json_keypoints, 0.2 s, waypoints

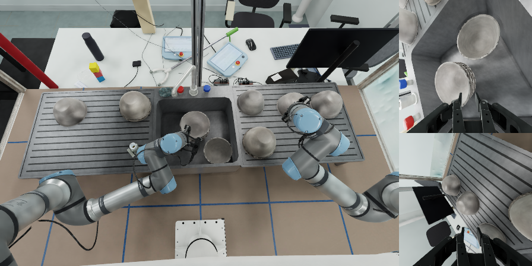R 605 -437 392, 58 -31 -75, -47 63 -62, 36. L 549 62 183, 43 -19 -88, -81 36 -47, 36. Camera 164 29 1186, 37 -3 -93, -3 -100 2
{"right": {"points": [534.7, -399.8, 482.1, 617.8, -453.9, 409.1, 591.6, -419.2, 374.6]}, "left": {"points": [497.0, 84.5, 288.5, 526.5, 72.1, 169.5, 571.3, 52.2, 195.7]}}

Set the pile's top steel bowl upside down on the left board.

{"right": {"points": [534.9, -399.8, 482.2, 618.1, -453.9, 409.2, 591.3, -418.9, 374.4]}, "left": {"points": [496.2, 82.2, 287.8, 525.4, 70.3, 168.7, 570.4, 50.1, 194.8]}}
